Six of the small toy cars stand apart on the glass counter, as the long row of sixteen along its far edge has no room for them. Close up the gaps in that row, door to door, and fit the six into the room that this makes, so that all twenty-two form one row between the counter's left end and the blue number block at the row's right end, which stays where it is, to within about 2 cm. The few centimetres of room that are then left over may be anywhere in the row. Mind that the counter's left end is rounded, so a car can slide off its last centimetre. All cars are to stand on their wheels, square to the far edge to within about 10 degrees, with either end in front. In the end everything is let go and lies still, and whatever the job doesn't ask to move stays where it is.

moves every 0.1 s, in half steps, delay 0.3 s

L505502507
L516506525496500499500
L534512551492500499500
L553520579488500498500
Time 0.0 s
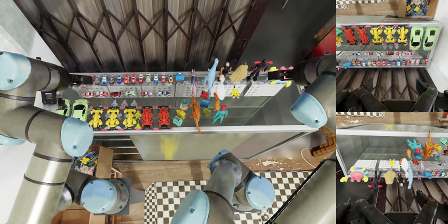C567 R606648346501588548400501500087 L423649345502588547400500503088

L573532603486502498500
L590550622482502497500
L604570634480502496500
L617592643478500498500
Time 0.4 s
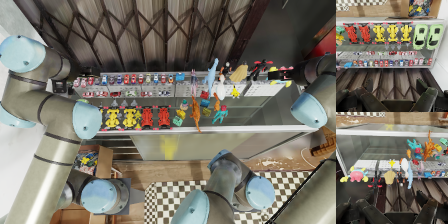C567 R606648346501588548400501500087 L430652355502590543400501503088

L628614645478500500500
L637636640476500500500
L639658629476500500500
L638674614475498502500
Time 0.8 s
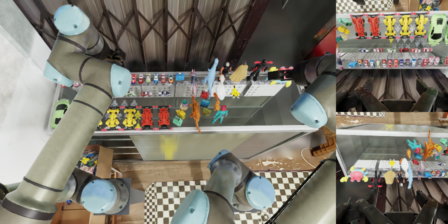C567 R606648346501588548400501500087 L449666380504595531400503503088

L631684597477498502500
L622688579479498502500
L609684562481500503500
L594668543483500503500
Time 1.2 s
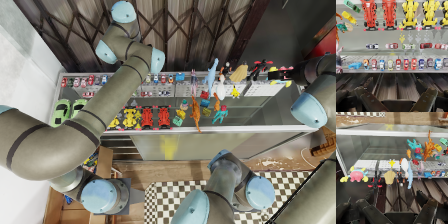C567 R606648346501588548400501500087 L477700405503599514400502502088

L574642530485498503500
L554610518489498502500
L533568510494498501500
L516530503
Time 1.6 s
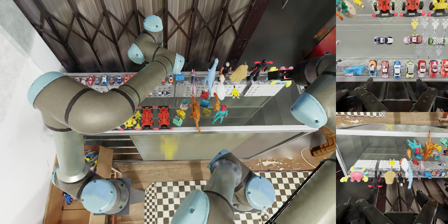C567 R606648346501588548400501500087 L493728413501600504400501502088

L506506501
hold
hold
hold
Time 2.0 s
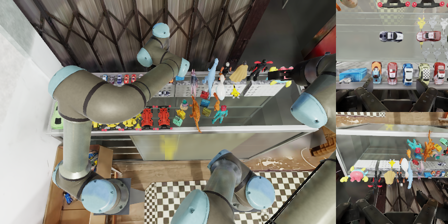C567 R606648346501588548400501500087 L498740415500600500400500501088

hold
L502510502500502502460
L501520504502502502460
L501528504502502502460
L501530504500500500467
L501534504500500500483
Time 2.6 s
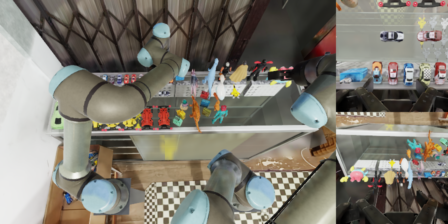C567 R606648346501588548400501500087 L499740415500600500400500501079

L501534504500500500491
L499532504
L498534500
L496534499
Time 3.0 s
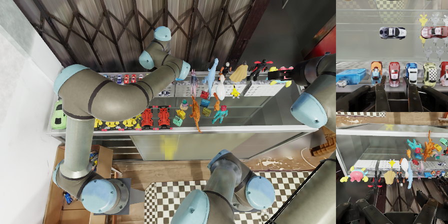C567 R606648346501588548400501500087 L500746416500600500400500501038

L496534497
L496524499
L496516499
L496506499500500500489
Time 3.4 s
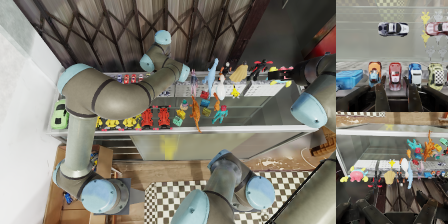C567 R606648346501588548400501500087 L500752417500600500400500501038

L498504500500500500489
L496502497500500500489
hold
hold
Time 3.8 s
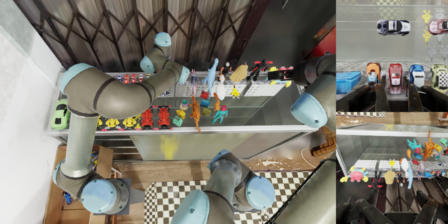C567 R606648346501588548400501500087 L500754416500600500400500501028

hold
hold
hold
hold
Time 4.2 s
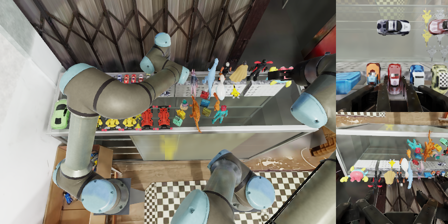C567 R606648346501588548400501500087 L500754416500600501400500501028

hold
L494496499
L490492500
L478494500
L470496499
L465498500
L465496500
L465496500
L465498500
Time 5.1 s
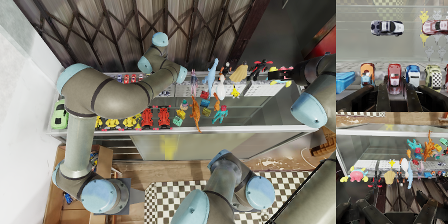C567 R606648346501588548400501500087 L496754416500600500400500501028

L469498501
L469498501
L468496498
L465496500
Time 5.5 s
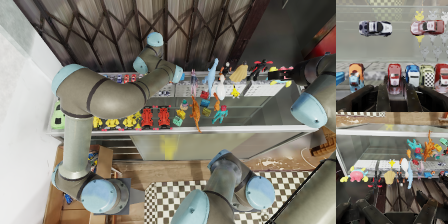C567 R606648346501588548400501500087 L490754416500600500400500501028

L465498500
L465498500
L465498500
L470496499
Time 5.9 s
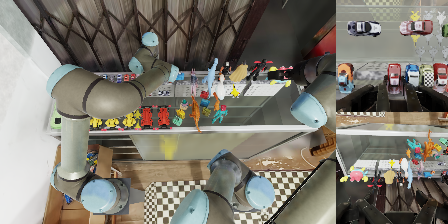C567 R606648346501588548400501500087 L484754416500600500400500501028

L470498499
L468498498
L465498500
L465496500
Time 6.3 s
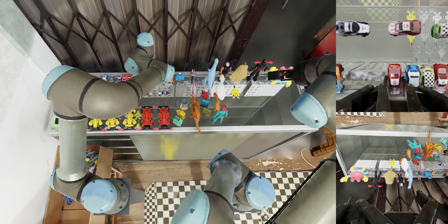C567 R606648346501588548400501500087 L478754416500600500400500501028

L465496500
L465498500
L469498501
L469498501
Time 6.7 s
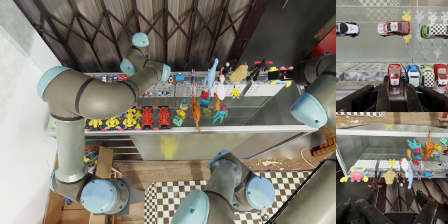C567 R606648346501588548400501500087 L472753416500600500400500501028

L467498500
L466498498
L466498498
L467496500
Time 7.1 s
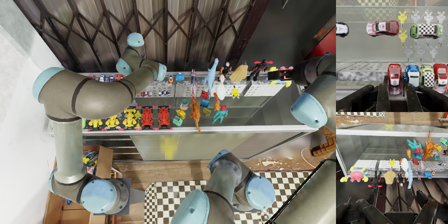C567 R606648346501588548400501500087 L467754416500600500400500501028

L467498500
L472498499
L480498498
L484498501
